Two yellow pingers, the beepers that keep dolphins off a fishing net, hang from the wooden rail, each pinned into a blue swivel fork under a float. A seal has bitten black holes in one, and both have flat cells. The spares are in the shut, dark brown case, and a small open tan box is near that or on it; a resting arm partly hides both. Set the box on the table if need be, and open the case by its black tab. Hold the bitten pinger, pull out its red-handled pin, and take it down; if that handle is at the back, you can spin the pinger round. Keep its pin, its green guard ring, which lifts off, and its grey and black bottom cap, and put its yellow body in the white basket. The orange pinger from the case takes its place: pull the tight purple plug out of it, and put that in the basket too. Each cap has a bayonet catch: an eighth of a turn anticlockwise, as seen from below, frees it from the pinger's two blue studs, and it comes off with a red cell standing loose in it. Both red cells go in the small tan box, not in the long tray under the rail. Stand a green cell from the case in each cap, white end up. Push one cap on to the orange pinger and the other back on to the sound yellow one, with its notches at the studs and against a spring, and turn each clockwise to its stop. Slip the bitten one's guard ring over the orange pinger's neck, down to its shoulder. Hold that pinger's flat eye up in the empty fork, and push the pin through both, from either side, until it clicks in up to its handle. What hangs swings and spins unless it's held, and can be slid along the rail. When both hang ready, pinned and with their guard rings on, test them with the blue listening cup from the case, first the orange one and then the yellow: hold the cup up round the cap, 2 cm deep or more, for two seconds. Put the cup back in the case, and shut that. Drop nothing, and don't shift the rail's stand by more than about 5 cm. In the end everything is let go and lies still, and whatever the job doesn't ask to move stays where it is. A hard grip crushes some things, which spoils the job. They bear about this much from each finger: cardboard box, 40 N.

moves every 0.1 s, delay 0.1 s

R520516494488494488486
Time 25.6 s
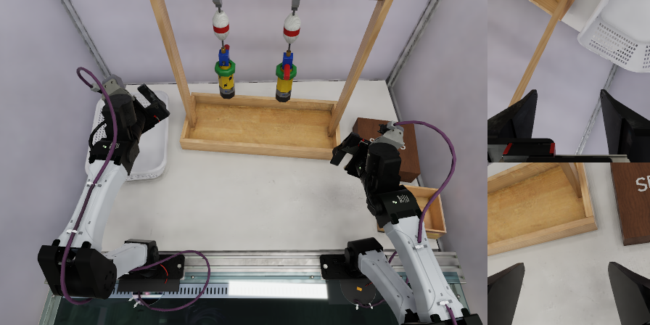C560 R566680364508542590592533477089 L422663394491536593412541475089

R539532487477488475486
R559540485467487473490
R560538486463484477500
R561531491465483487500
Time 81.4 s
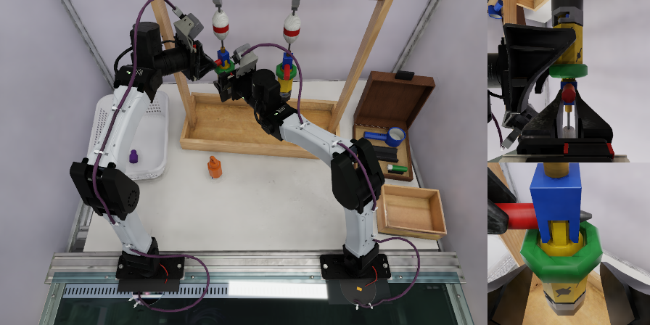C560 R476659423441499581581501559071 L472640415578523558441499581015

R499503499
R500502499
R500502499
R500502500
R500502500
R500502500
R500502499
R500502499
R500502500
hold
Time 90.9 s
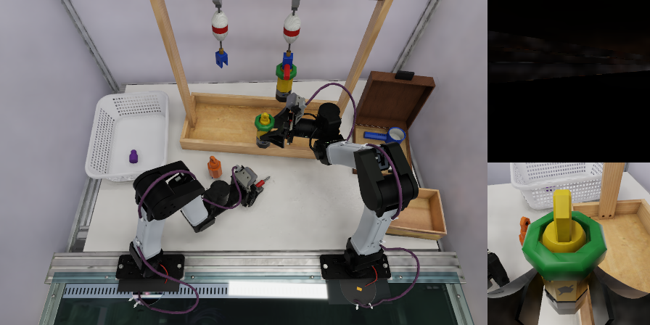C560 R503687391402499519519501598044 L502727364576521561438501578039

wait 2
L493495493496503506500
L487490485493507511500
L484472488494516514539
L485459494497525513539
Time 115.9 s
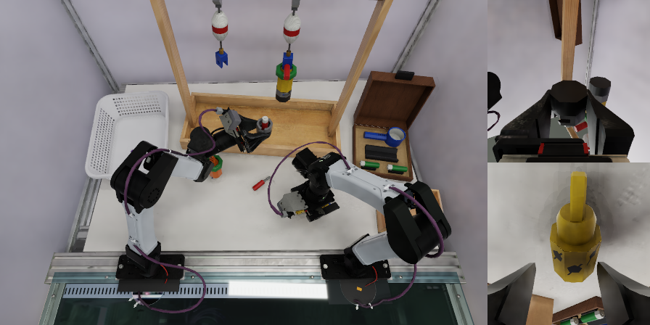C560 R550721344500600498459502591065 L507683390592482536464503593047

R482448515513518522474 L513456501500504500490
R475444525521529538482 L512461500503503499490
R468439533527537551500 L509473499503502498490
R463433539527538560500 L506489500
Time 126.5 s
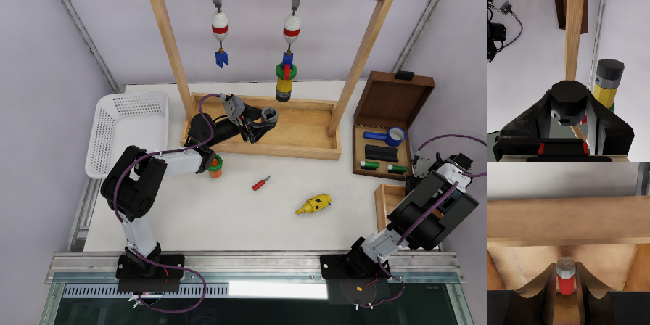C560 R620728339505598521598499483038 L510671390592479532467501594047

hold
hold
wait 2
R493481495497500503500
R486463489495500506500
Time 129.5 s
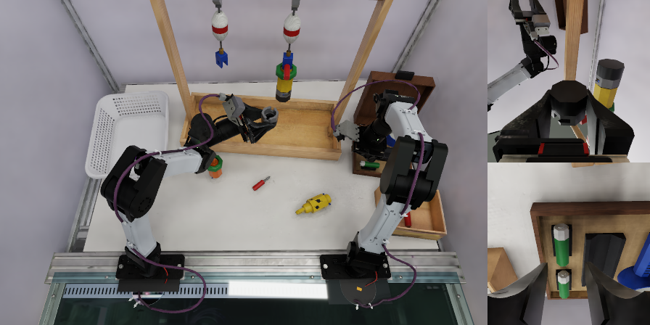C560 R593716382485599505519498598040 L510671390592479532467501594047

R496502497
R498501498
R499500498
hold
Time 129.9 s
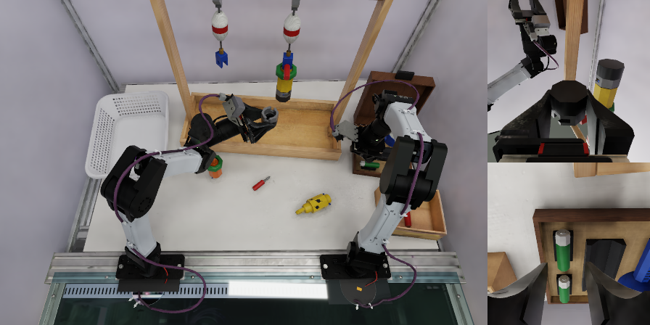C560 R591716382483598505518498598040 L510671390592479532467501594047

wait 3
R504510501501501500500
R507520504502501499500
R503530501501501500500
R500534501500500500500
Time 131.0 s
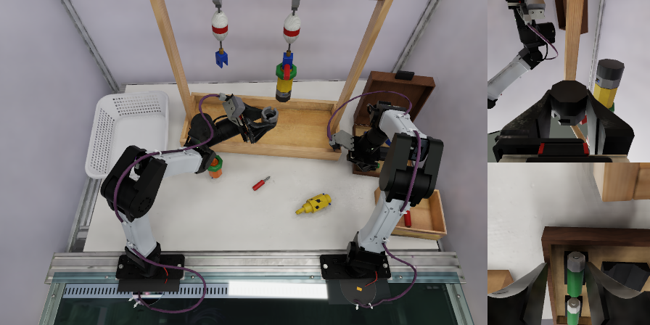C560 R591726379482598500518503598040 L510671390592479532467501594046

R502502509504501499500
R502502509504501499500
R502502509504501499500
R502502508504501499500
R502502508504500499500
R502502508504500499500
R502502508503500499500
R502502508503500499500
R502502508503500499500
R502502508503500499467
R502502508503500499467
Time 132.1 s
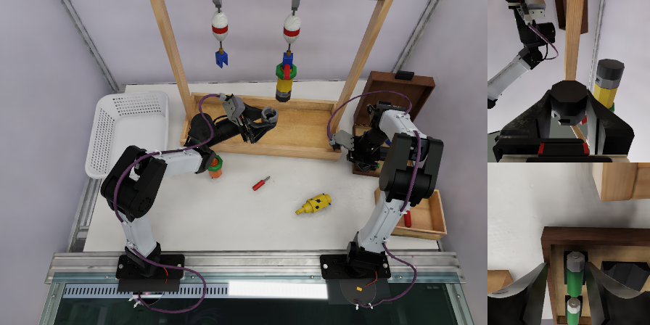C560 R591726380482598501519502598031 L510671390592479532467501594046

R501502505502500499476
R500501498499500500490
R500501498499500500490
R500501498499500500490
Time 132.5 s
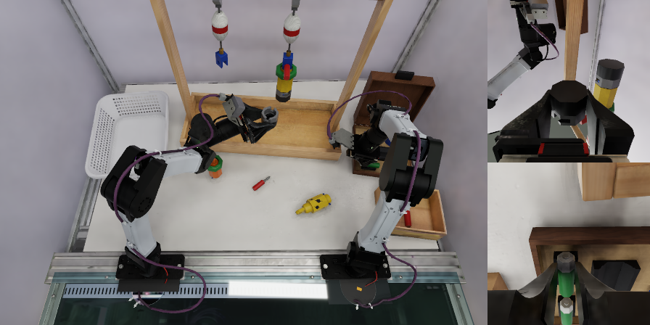C560 R591726381483598504519499598018 L510671390592479532467501594046

R500501498
R500501498
R500501498
R500501498
R500501498
R500501498
R500501498
R500501498
R500501498
R500501498
R500501498
R500501498
R500501498
R500501498
R500501498
R498483490496500501490
R496465481492501502490
R487443478494503502490
R479422475497505502490
R467409489513512505490
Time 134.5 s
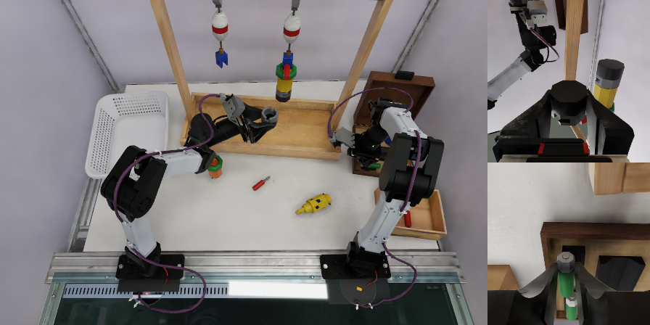C560 R589721378482598498519505598018 L510671390592479532467501594046

R458399502528518508490
R445394514545526520490
R435395522556530531490
R427402519556527544490
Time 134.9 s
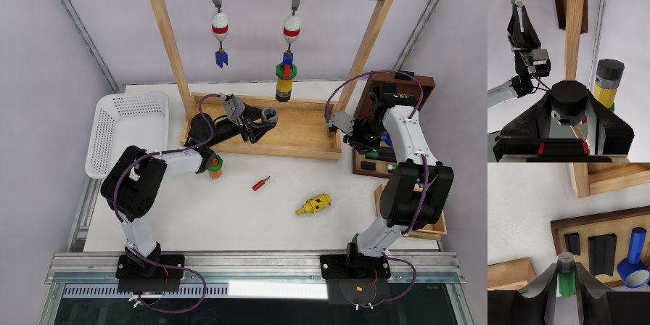C560 R576695379476591533536477590018 L510671390592479532467501594046

R424402520554521552490
R424400520547511558490
R425398518541502560490
R426397513533492560490
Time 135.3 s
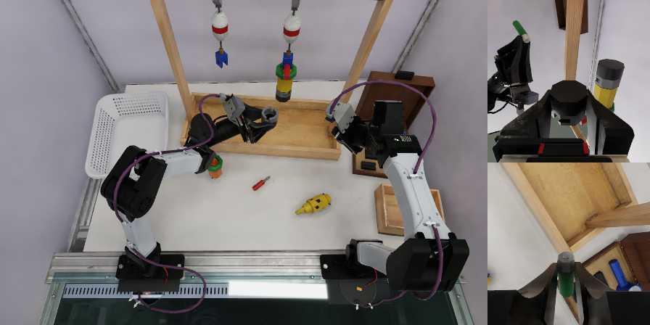C560 R555677380452551571565466568018 L510671390592479532467501594046

R427396507527484558490
R429397502520476553490
R431398497516471549490
R436408498512468540490
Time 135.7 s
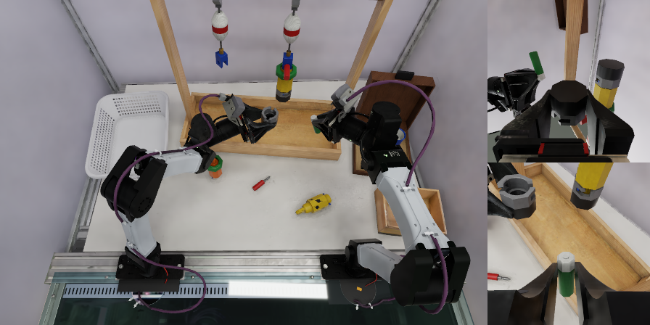C560 R534659385426509567566490574018 L510671390592479532467501594046

R442419498510468533490
R451435502511476523490
R459444505514484516490
R466460503513491510490
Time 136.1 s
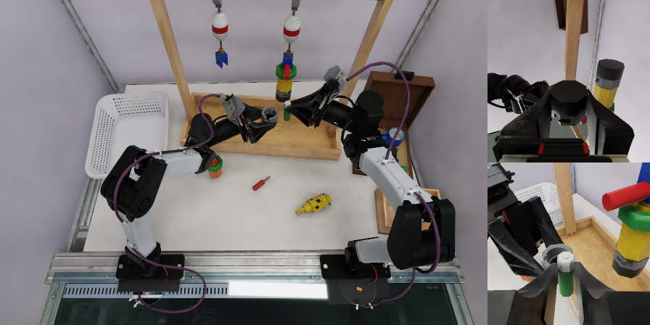C560 R517653389412491546546508589018 L510671390592479532467501594046

R471474504511496506490
R478475499510497505490 L503499496
R482473496508497504490 L507498492501504500490
R486471492508496504490 L509496489502505500490
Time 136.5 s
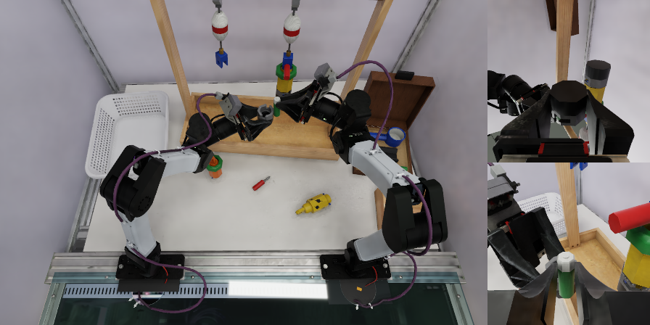C560 R514654392412487546545506589018 L507672393590480538462502592046

R487471491507496503490 L510495488503506500490
R488471491507496503490 L510495488503506500490
R488472491506496503490 L510495488502506500490
R491473492506497503490 L509495489502506500490
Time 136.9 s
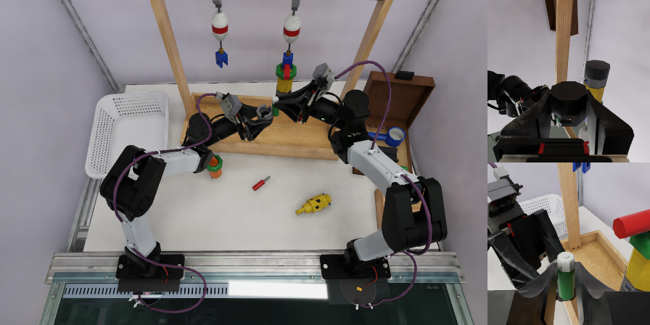C560 R512653392411486544543505590018 L508671393590479538462502592046

R495477495505499503490 L508497490502505501490
R501484498504500502490 L503498496501503500490
R508493502502503501490 L494497509501497500490
R511496505501504500490 L485496521500492499490
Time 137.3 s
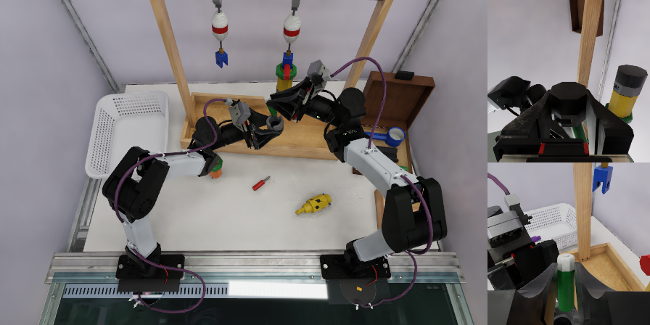C560 R507648389409482538538503592018 L515672383595481523476500597046

R510497504501504500490 L484495523500490498490
R509497503501503500490 L488496519500492499490
R506498502 L494498512499494499490
R503499501 L498498506500496499490
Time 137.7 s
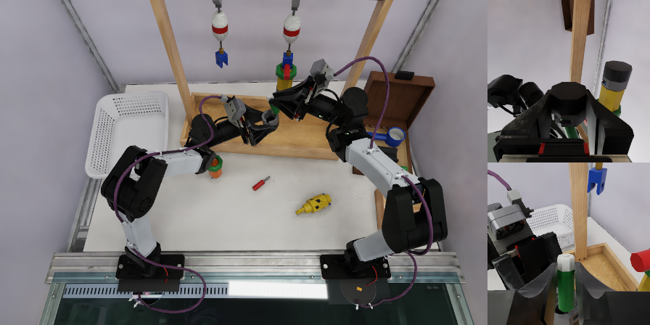C560 R509647389410482540540502591018 L511671388593480529470500595046

L500500503
R500502501
R500503501
R500502501 L501502498
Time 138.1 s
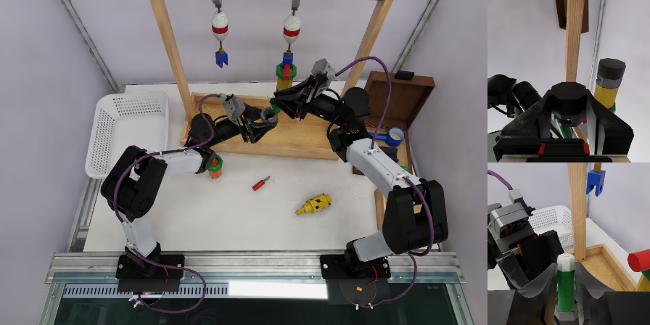C560 R509646389410482540540502591018 L511670390592479532467500594046

R500503501 L501502497
R500502501 L501502497
R500502501 L501502497
R500502501 L501502498
R500502501 L500502498
R500502501 L500502499
L500502499
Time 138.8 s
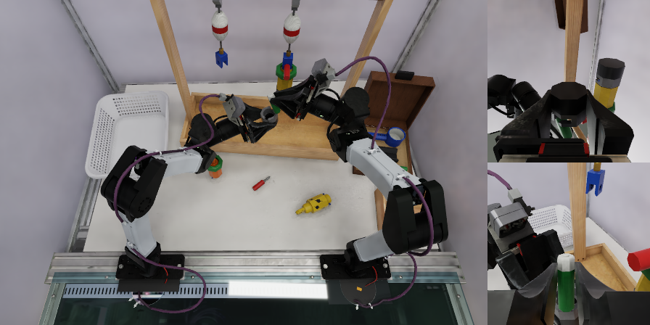C560 R509647389410482540541502591018 L511670390592479532467500594046

L500502499
R498491499507500508490 L499493497497501491490
R496480498514500517490 L498485496495501483490
R491493502512500519490 L499494498492501481490
R487513507505499517490 L500506500489501484490
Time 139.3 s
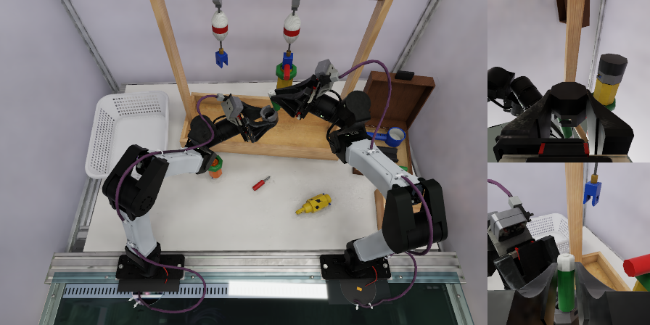C560 R510643390413470540543497590018 L510668389590471532468504595046

R487518504500498511490 L501508500491501489490
R491510500500498507490 L500503498494500492490
R497498497502498505490 L500496497497500494490
R497496496502498504490 L500495497498500496490
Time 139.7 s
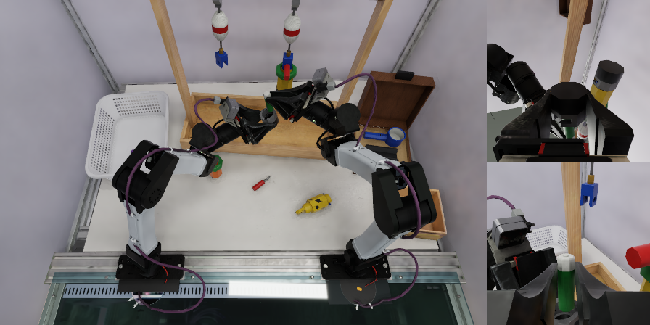C560 R507647392415464539542499591018 L510671390588466534468512594046

R497501497500498503490 L500498498497500497490
R496503498498498502490 L500501498497500498490
R496506499498499502490 L500501498497500499490
R496507501497499501490 L500502499
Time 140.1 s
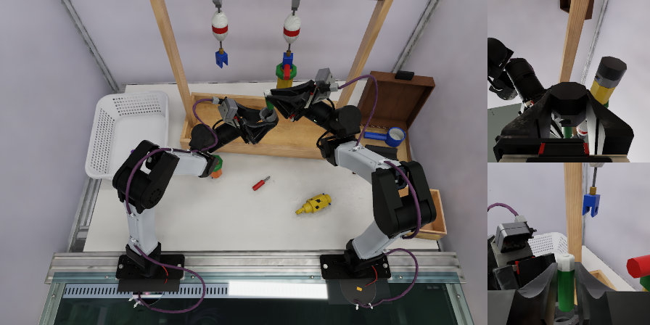C560 R507646391416461538541498591018 L510670390587465534469514594046

R498507501
R500504501
hold
hold
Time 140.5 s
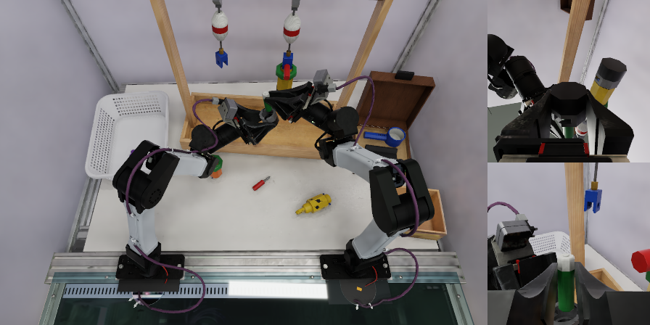C560 R506648391416462538541501591018 L510670390587465535469515594046

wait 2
R500502500
R499504499502500499490
R501508500
R503510501
R503513501
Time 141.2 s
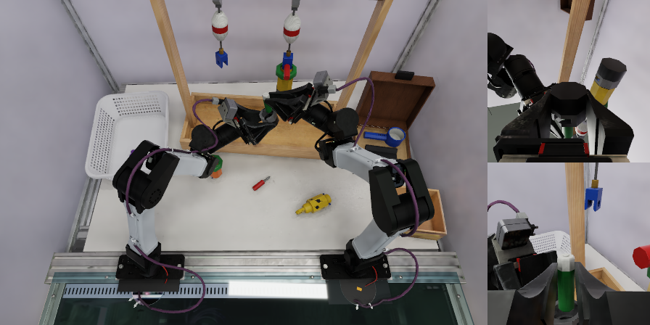C560 R507649391416461538541501591018 L510671389587465535469515594046

R504514500
R504514499
R504514498
R504515500501500499490
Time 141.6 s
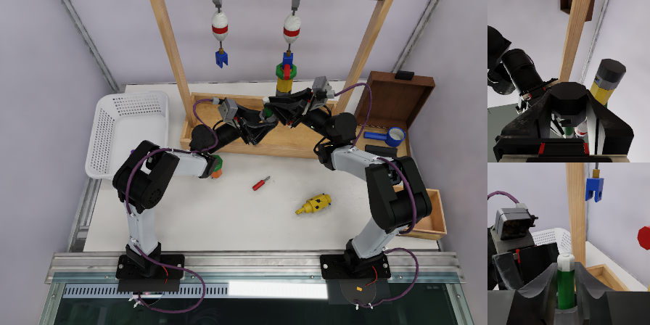C560 R507653391416462538541501591018 L510671390587466535469516594046

R504517501
R504512501
R504507501
R504503501 L500497500
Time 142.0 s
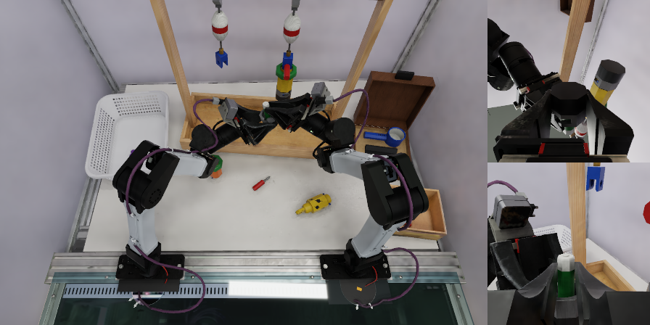C560 R507657390416462538541501591018 L510671390587466535469516594046

R504503502 L500497500
R503503502 L500497500
R503503502 L500497500
R501503500 L500497500
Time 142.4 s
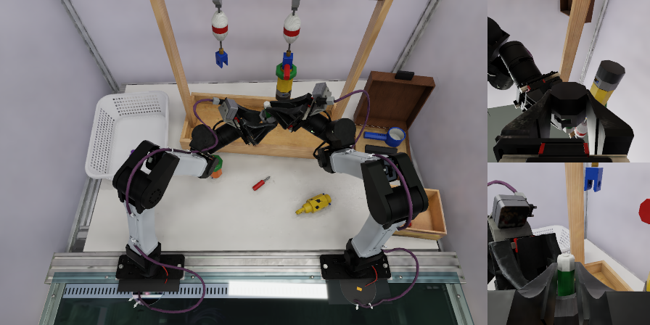C560 R508657391416461538541500591018 L511671390587466535469516594046

R501503500 L500497500
R501502501 L500497500
R500502501 L500497500
R500502501 L500497500
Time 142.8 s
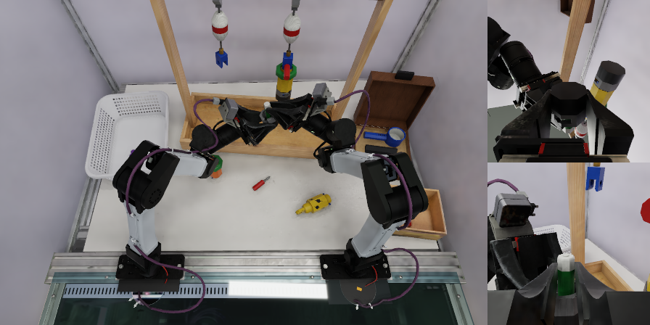C560 R508657390416462537541499591018 L511672389588467535469516594046

R500502501 L500496500
R500502502 L500496500
R500502501 L500496500
R500501501 L500497500
L500496500
L500496500
R500501501498501500525 L500496500
R500501501498501500525 L500496500
R500501501499501500521 L500497500
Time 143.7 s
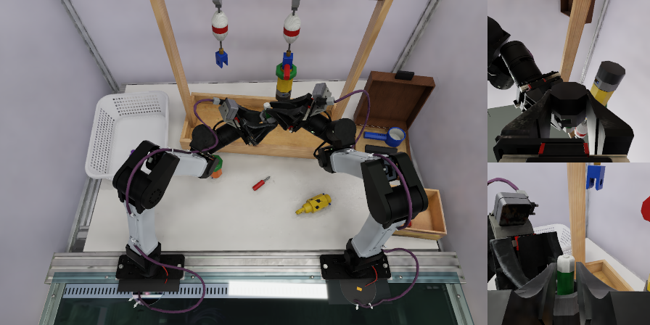C560 R508658391415462538541500591040 L511672389588466535469516594046

L499497500
R499498499 L500497500
R499498499 L500497500
R499498499 L500498500
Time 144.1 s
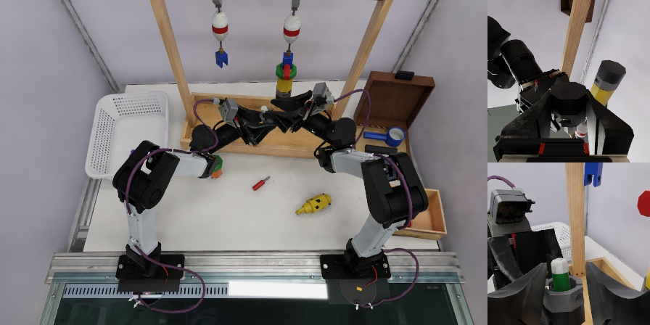C560 R508658391415463538541501591042 L511671389587466535469516594046

R517498492500501501500
R534498485499502501500
R531512477493510501533 L474499500502500504490
R518521471489516501533 L447500500503500509490
R492536459487517496523 L424500501503498511490
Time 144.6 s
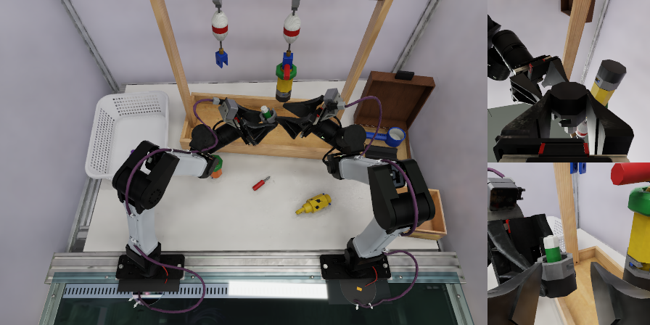C560 R517664386420466550550509586073 L507669389588466533469512594046

R478547457487518491500 L411505504501495513490
R473552456490516485500 L416513503498495514490
R474554456492514480500 L422522501495495514490
R474546461497510479500 L422524503494494513490
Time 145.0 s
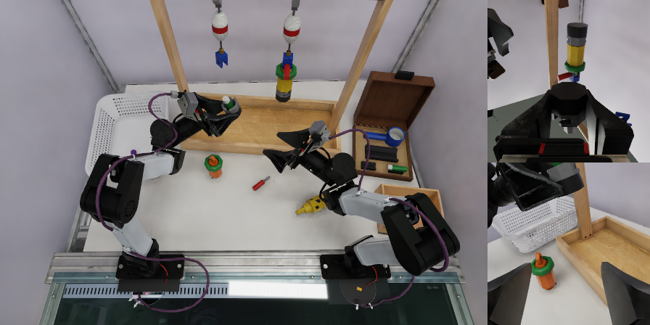C560 R506678368422481560558514580074 L477661393586470540458499591046

R473538465501507480500 L420523505493491512490
R470531479503504485500 L446523504492494508490
R465528489504501489500 L473523502491497504490
R463528506504501495500 L496526499489501501490
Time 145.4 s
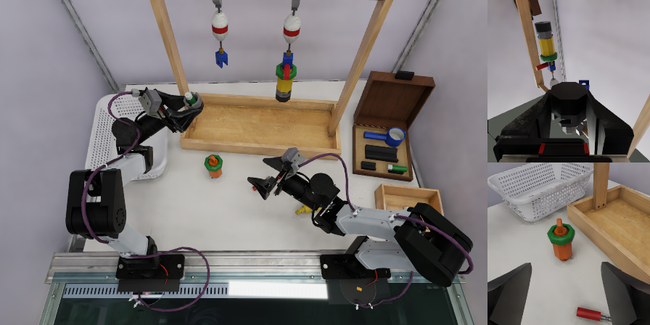C560 R496691356420498560560504580074 L455659396583474549447491584046

R458518517506499502500 L503527499489502500490
R455514525507499506500 L503527500489501500490
R454515527507498508500 L502527500489501500490
R465500518508498509500 L502527500489501500490
